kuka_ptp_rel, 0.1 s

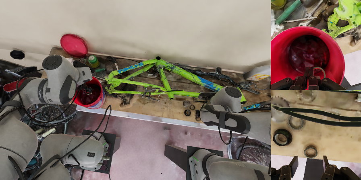R joints 4 -4 2 -168 -1 151 -2, 275 -320 54, -21 -3 -98, 14 -99 0, 55. L joints 0 -41 14 -167 11 127 22, 300 418 216, 1 -2 -100, -32 -95 1, 5. Camera 103 100 1007, 29 4 -96, 15 -99 0

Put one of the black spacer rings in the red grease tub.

R: GRIP(54.9)
L: PTP_REL {A1 -0.06, A2 0.03, A3 -0.05, A4 0.13, A5 -0.05, A6 -0.17, A7 -0.02}
L: GRIP(0.1)
